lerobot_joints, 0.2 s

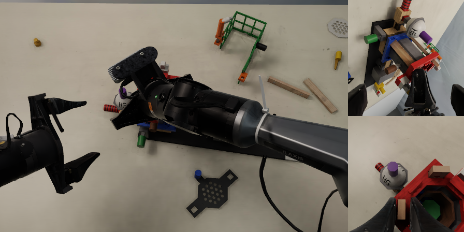R joints 57 105 -76 -25 31 39, 306 76 161, 51 35 -79, 57 -82 0, 17. L joints 2 51 -22 -67 42 -42, 224 174 190, 60 -56 -57, 76 19 61, 90. Camera -4 23 705, 44 -2 -90, -1 -100 1
{"right_j1.pos": 56.6, "right_j2.pos": 105.2, "right_j3.pos": -76.3, "right_j4.pos": -25.5, "right_j5.pos": 31.2, "right_j6.pos": 39.2, "right_grip.pos": 17, "left_j1.pos": 2.5, "left_j2.pos": 50.9, "left_j3.pos": -22.4, "left_j4.pos": -66.9, "left_j5.pos": 42.1, "left_j6.pos": -41.5, "left_grip.pos": 90}

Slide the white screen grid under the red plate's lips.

{"right_j1.pos": 57.1, "right_j2.pos": 101.4, "right_j3.pos": -75.1, "right_j4.pos": -24.4, "right_j5.pos": 33.4, "right_j6.pos": 37.9, "right_grip.pos": 16, "left_j1.pos": 2.5, "left_j2.pos": 50.9, "left_j3.pos": -22.4, "left_j4.pos": -66.9, "left_j5.pos": 42.1, "left_j6.pos": -41.5, "left_grip.pos": 90}
